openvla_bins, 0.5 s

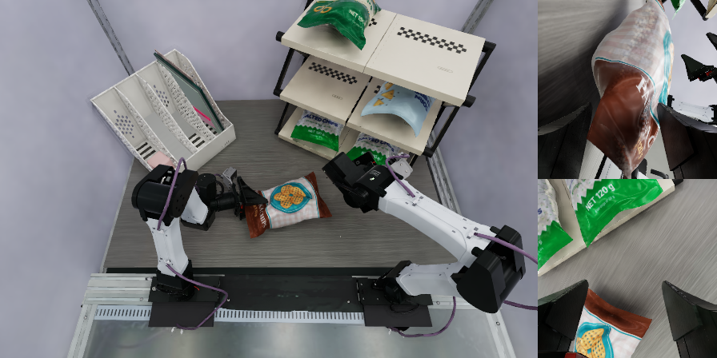R 264 11 832, 48 -23 85, 53 85 -7, 86. L -24 86 944, 93 -14 33, 21 -55 -81, 72. Camera 914, -2 -49 -87

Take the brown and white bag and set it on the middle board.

128 128 128 128 128 128 255 128 128 128 128 128 128 91
